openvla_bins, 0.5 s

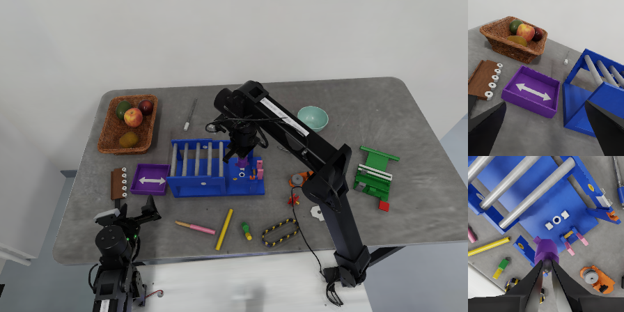R 28 -2 817, -3 54 84, 62 -65 43, 9. L -290 142 817, -3 -63 77, 92 -33 -23, 87. Camera 865, -1 -57 -82

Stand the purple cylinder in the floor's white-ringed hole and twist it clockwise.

121 130 181 123 139 136 0 128 128 128 128 128 128 255
